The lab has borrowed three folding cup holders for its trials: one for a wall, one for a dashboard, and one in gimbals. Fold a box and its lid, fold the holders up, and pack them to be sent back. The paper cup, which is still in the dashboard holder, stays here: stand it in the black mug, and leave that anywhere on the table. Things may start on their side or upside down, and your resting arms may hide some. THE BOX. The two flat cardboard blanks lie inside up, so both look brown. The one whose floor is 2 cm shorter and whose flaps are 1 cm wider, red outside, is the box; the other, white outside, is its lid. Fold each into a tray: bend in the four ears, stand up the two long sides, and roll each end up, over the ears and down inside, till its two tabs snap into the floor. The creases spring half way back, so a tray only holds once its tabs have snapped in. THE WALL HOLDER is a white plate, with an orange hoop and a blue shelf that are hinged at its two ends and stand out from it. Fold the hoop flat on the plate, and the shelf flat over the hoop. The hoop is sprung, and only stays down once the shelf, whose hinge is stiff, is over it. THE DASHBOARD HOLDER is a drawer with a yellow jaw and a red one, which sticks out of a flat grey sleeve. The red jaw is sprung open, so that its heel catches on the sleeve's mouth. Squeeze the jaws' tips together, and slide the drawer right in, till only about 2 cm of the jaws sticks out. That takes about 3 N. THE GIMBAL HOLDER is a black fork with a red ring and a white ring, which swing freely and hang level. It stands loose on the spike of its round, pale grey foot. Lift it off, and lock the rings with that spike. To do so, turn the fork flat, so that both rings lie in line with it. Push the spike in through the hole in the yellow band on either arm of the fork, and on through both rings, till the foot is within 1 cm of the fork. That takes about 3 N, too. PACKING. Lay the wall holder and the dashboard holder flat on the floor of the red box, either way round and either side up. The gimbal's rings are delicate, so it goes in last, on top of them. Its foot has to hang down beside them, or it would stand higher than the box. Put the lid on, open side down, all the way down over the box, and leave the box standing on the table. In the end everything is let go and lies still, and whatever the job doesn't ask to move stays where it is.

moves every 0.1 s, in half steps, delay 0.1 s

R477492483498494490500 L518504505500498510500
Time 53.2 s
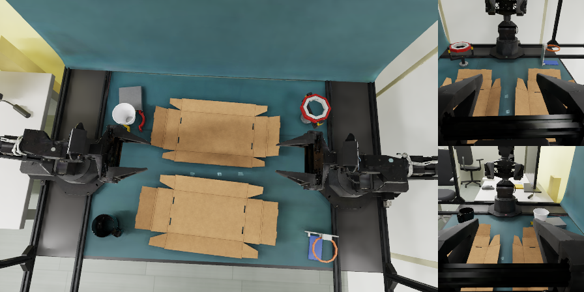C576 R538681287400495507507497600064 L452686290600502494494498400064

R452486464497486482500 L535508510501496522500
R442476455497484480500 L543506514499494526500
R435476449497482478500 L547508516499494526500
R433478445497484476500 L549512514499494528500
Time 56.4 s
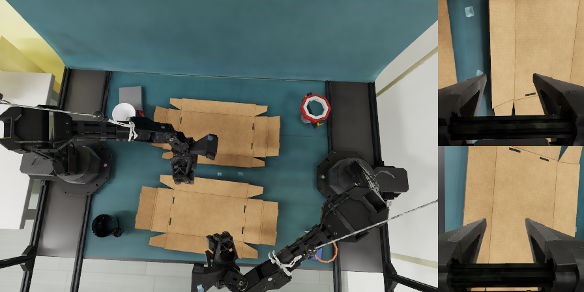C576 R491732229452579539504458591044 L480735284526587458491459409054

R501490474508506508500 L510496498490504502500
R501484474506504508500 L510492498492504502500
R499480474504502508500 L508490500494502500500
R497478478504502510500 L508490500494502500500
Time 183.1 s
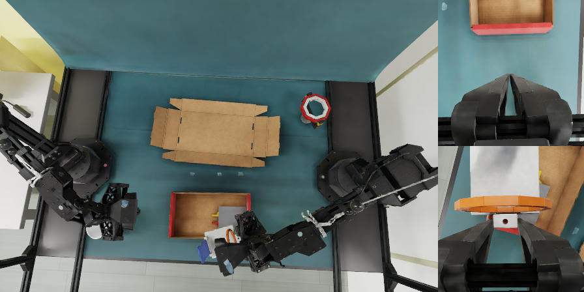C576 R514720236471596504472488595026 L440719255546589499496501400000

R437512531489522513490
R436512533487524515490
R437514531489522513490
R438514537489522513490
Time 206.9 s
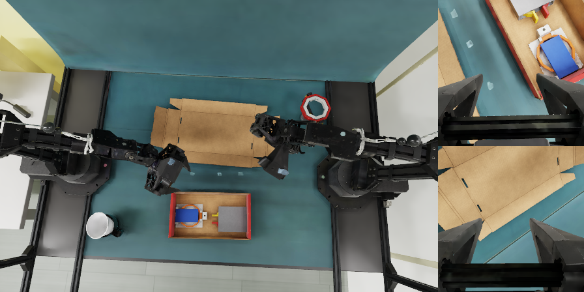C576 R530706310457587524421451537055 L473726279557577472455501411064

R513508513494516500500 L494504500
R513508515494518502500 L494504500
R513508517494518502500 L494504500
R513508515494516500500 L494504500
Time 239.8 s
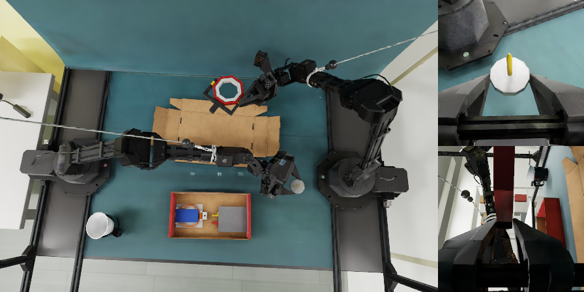C576 R517712338415498448497600500015 L565734275582545464458506410045

L524420537501480476490
L518422539501478478490
L516420545501476478490
L514422547501476478490
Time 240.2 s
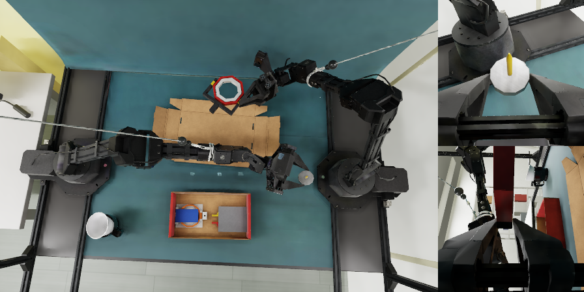C576 R517712338415498448497600500015 L569721281591533475470512405045

L511426554501474480490
L505426556501472482490
L503434556501472484490
L497434558503470486490
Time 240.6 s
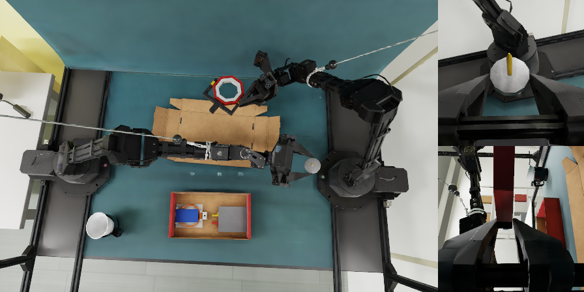C576 R517712338415498448497600500015 L570710289597523489486515402045

L493436566503468488490
L493442560503472490490
L485448565504468494490
L479452571502464496490
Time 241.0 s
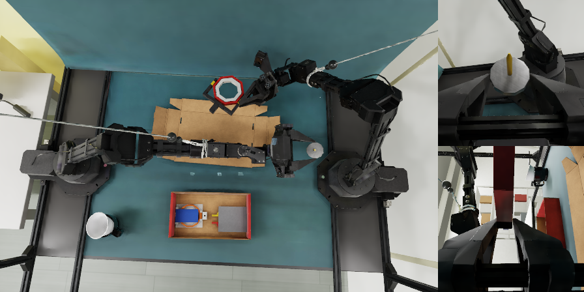C576 R517712338415498448497600500015 L569700298599516507504518402045

L481460561498468498490
L473464561498468502490
L465470568500466506490
L471478554500472504490
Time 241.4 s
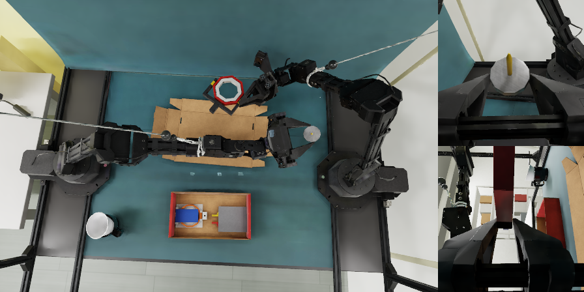C576 R517712338415498448497600500015 L565694308595516526523518404045

L463484556498470508490
L453492562499466514490
L462492548501474512490
L456500544499476514490
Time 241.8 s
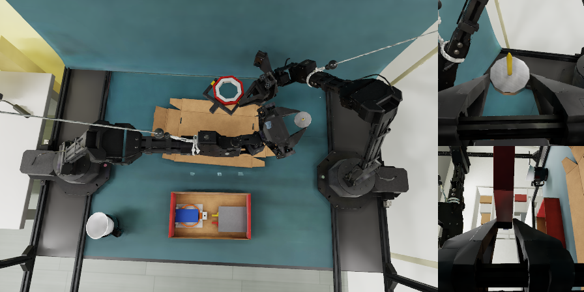C576 R517712338415498448497600500015 L558691318588522543539519410045

L444510549497472522490
L432518549495470528490
L426522546494470532490
L424530536492474534490
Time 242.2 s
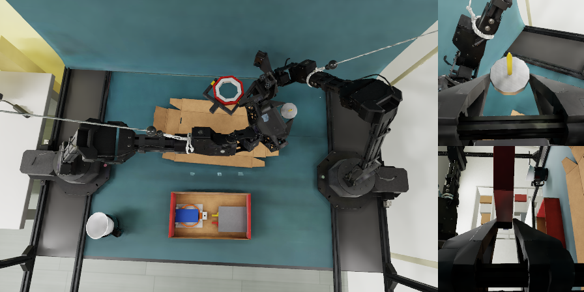C576 R517712338415498448497600500015 L548693324576535555550523417045

L421534530490476537490
L421536520488480539490
L421538514488482541490
L424536506488488539490
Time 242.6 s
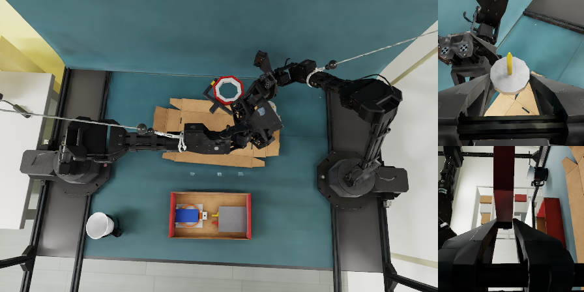C576 R517712338415498448497600500015 L535699327558555561554530421045

L436534503490492533490
L446528503491492526490
L466520506495494516490
L472516505497496514490
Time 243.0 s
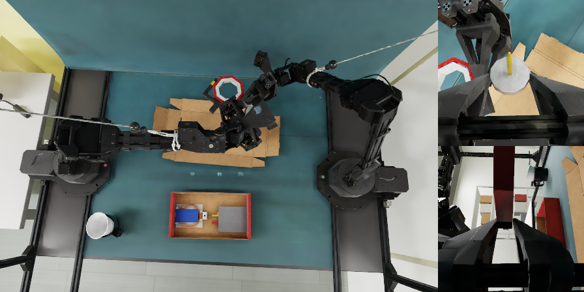C576 R517712338415498448497600500015 L524703326543569558552533421045

L474514505497498514490
L476514505497498514490
L480512507499498512490
L482514509500498510490
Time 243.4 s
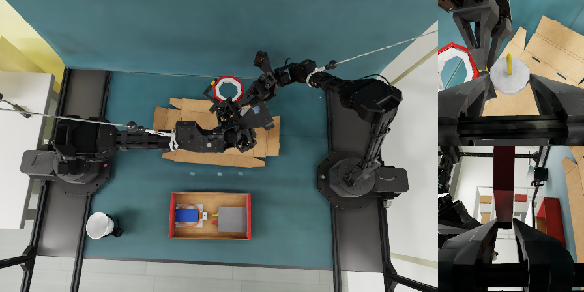C576 R517712338415498448497600500015 L520705325538574556550534420045

L482512509500498510490
L482512509498498510490
L482512507498498510490
L487510511500498506490
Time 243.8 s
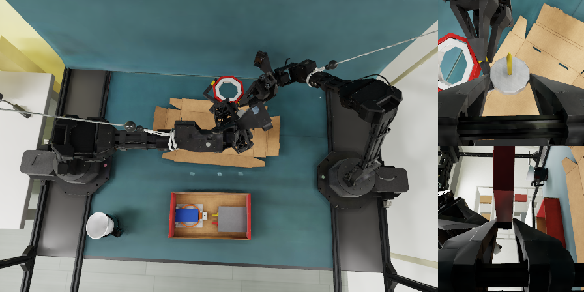C576 R517712338415498448497600500015 L517706324534577554548535420045

L493508512
L497508514
L499506514
L499506514
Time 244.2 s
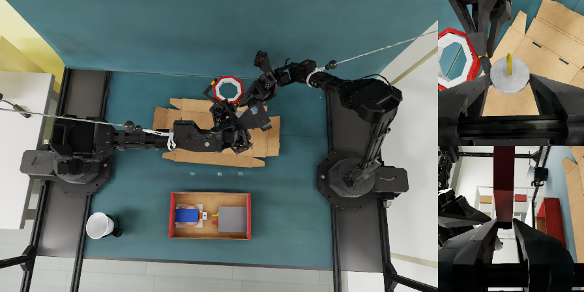C576 R517712338415498448497600500015 L516706323532578553548535419045

L499506514
L499506514
L499506514
L501506514
L501506514
L501506512
L501506512
L501506512
L501506512
L501506512
L472516501497500516490
L445524489489500529490
L453520490491500524490
L449520486487502525490
L439522479484502531490
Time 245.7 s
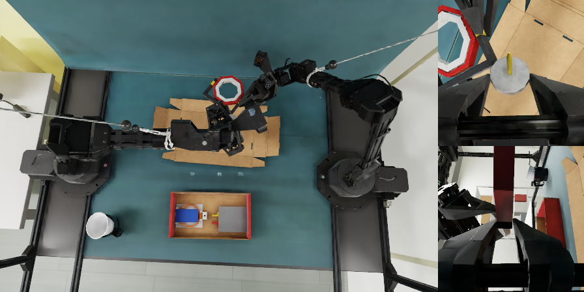C576 R517712338415498448497600500015 L509709321523585548542536417045

L453518486487500525490
L449518483487502525490
L439518477484506531490
L453514484487504525490
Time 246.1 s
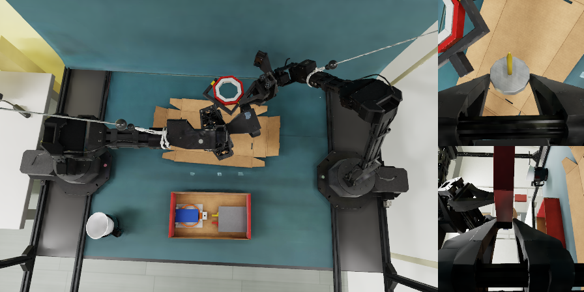C576 R517712338415498448497600500015 L500711316510591539533534412045

L451514478485504525490
L438516471482506531490
L453514480487504523490
L451512478485506525490
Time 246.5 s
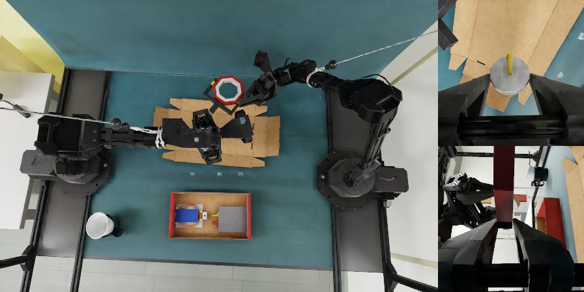C576 R517712338415498448497600500015 L491712311497596529524529408045

L440510471481510529490
L428508462476512535490
L426506460474512535490
L426502460472512535490
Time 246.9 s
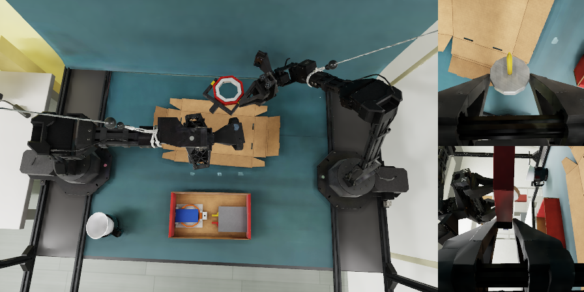C576 R517712338415498448497600500015 L480712305483597518513520403045

L428500460472514533490
L428494460472514533490
L430494461472514533490
R497504470500490498490 L434490463472514531490
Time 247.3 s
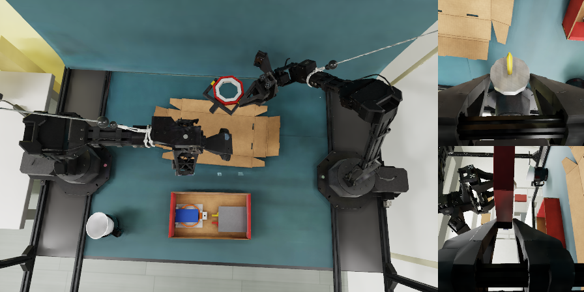C576 R517712338415498448497600500015 L468710297467594504501504400045

R493506440500480500490 L438490465471514529490
R493504440500480500490 L455494476479510523490
R490502426500476502490 L491518488489504515490
R492504420500474502490 L522540497497500510490
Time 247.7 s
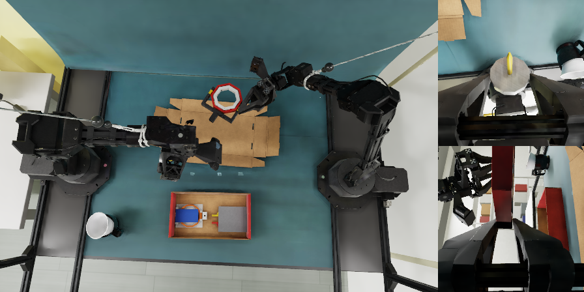C576 R516713331420498441497600500015 L459707291455589494494490401045

R493504434500478502490 L528544499498500508490
R493504430502476500490 L536550498498500506490
R494506422502474500490 L542556498
R495504434502478502490 L536550500
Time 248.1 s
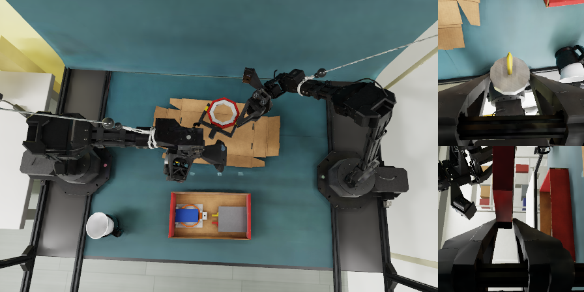C576 R514714320428498431497600500015 L463712291454589493494488401045

R494504428500476502490 L520534499
R494504422500474502490 L508522500
R495506436500478500490 L506518500
R493508430500478500490 L506516500
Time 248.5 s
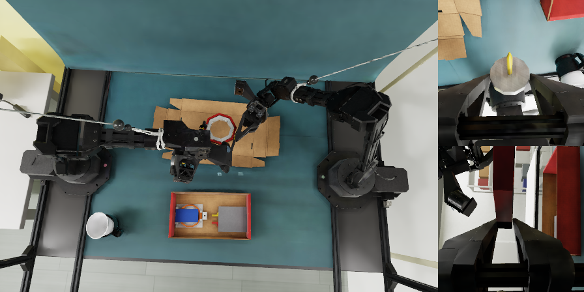C576 R513715308438497421496600500015 L466715291454589492494488401045

R495510432500478500490 L504516500
R495510436500478500490 L504518500
R497512442498480500490 L502518500500500506490
R496512454498484500490 L504518500
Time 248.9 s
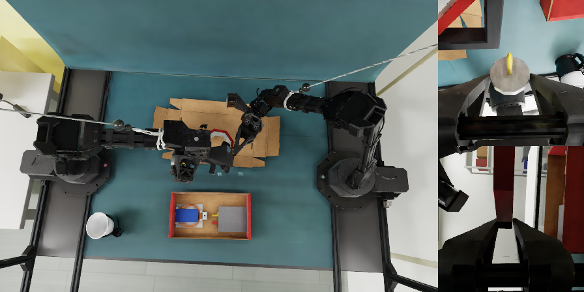C576 R512715297448498415495600500015 L467715291454589492494488401045

R496512462498486498490 L504516500
R496510468500488498490 L502516500500500506490
R497508472500490500490 L502518500500500506490
R497510476500492500490 L504516500
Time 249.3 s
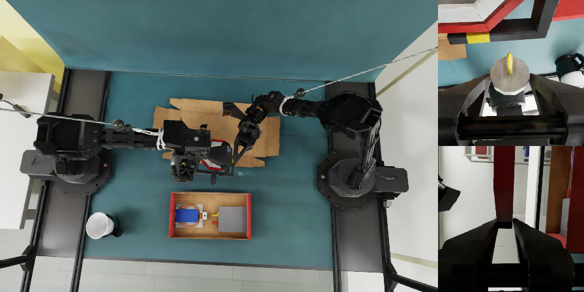C576 R512716291454497411496600499015 L467715291454589492494488401045

R495510478500492500490 L502516500500500506490
R495508482500492500490 L502518500500500506490
R495512488 L504516500
R498516494 L502516500500500506490
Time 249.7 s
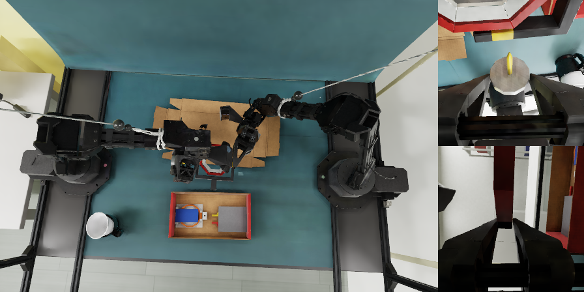C576 R511716288457497410495600499015 L467715291454589492494488401045

R498516496 L502518500500500506490
R498512498 L504516500
R498508498 L502516500500500506490
R498508498 L502518500500500506490
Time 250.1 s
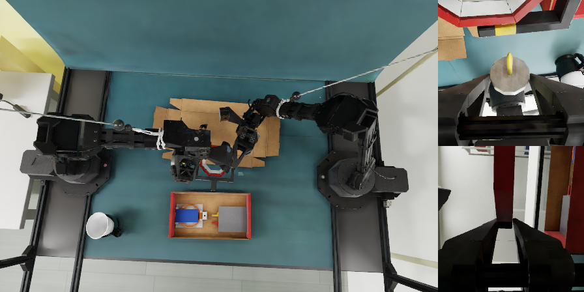C576 R511717288457497410495600499015 L467715291454589492494488401045

R498508498 L502518500500500506490
R498506498 L502518502500500506490
R498506498 L502516500500500506490
R498508498 L502516500500500506490
R498506498 L502518500500500506490
R498506498 L502518500500500506490
R498506498 L502518500500500506490
R498508498 L502516500500500506490
R498506498 L502516500500500506490
R498504496 L502512500
R498504496 L502512500
R498504496 L502512500
R498504496 L502510500
R498504498 L502510500
R498504496 L502510500
L502510500
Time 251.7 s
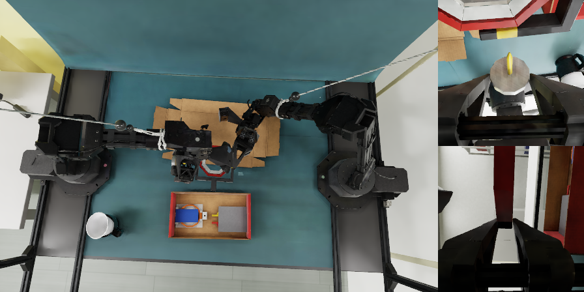C576 R511718288458497409495600499015 L467716291454588492494488401045

L502510500
L502510500
L502508500
L500504500
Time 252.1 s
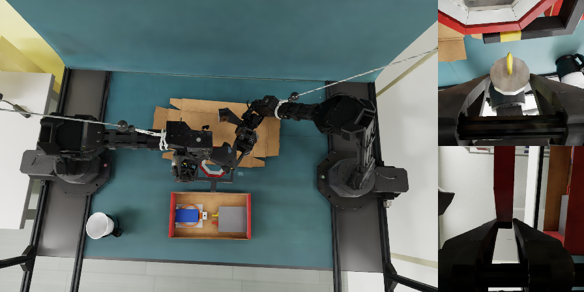C576 R511718287458497409495600499015 L467717291453588492494488401045

hold
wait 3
L500500500500502502490
hold
L500498500
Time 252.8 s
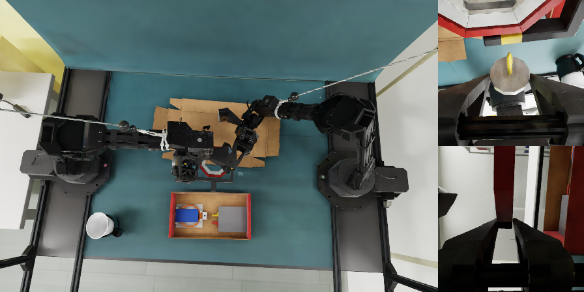C576 R511718287458497409495600499015 L467717291452587493494488401045

L506498498
L512498497
L514498497
L514500497
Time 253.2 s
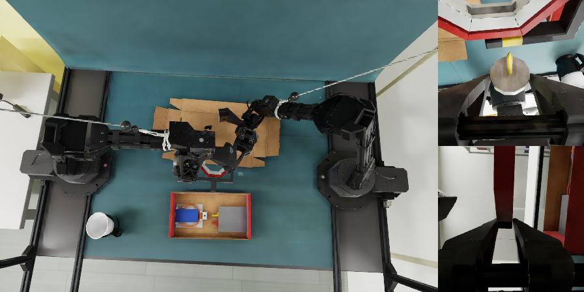C576 R511718287458497409495600499015 L468717291451587493494488401045

L516500499
L514500497
L508500498
L504500498
